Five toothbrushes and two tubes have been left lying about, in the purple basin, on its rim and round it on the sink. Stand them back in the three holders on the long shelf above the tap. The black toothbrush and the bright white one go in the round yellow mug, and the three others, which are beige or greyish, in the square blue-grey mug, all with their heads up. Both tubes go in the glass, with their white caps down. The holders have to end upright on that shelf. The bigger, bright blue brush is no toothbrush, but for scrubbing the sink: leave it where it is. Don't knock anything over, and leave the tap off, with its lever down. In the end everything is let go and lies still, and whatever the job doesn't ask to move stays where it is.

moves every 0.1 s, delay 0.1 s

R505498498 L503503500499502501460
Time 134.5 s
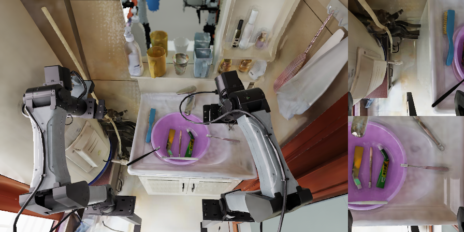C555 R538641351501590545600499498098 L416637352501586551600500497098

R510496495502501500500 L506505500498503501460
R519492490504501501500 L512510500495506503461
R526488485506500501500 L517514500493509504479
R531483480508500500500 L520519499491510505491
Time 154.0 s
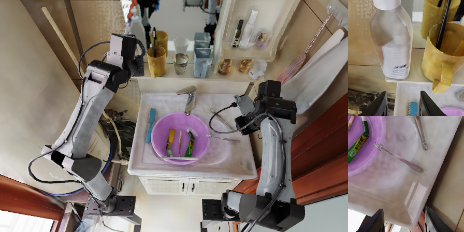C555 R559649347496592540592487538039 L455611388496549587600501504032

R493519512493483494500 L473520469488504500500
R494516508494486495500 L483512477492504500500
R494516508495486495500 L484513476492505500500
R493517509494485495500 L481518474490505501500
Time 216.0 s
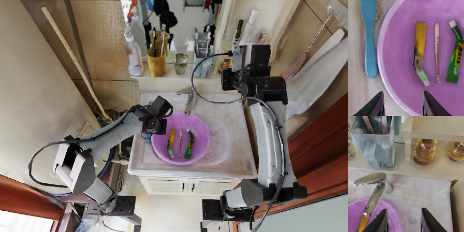C555 R544610377492557582600500509031 L475680357506591541600497493038

R514506468497502501500 L521525496
R515511465495502500500 L524526497
R518515460493503499500 L530532496
R512509470496501499500 L520527495
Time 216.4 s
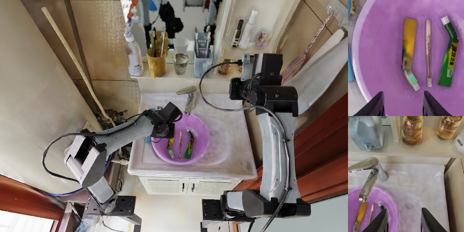C555 R552615366496563578600503503031 L485689357506591541600497493038

R511509469497501499500 L517526496
R513514466495501499500 L519525499
R516518459493503499500 L524530498
R510510471496501499500 L517523498
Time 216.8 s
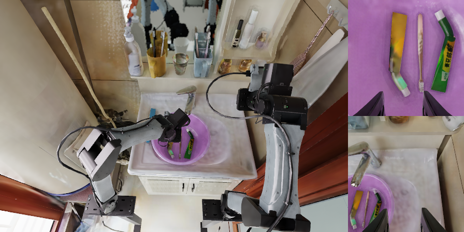C555 R557619356500568574600503497031 L492698356505591540600497493038

R508510471496500499500 L516519501501499500500
R510515469495501499500 L518518505
R510517467494501499500 L518520504
R507513469496501498500 L516519503
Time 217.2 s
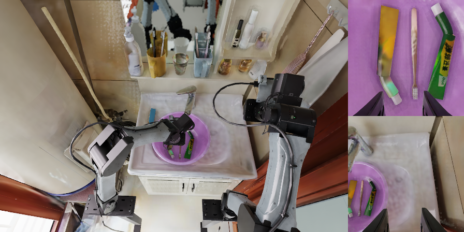C555 R562623347503572569600503492031 L496706357505592539600497494038

R505512474496500498500 L515513505
R504512477496500499500 L515508507
R504511481497499499500 L515505508503500499500
R501508486 L513500506503500499500
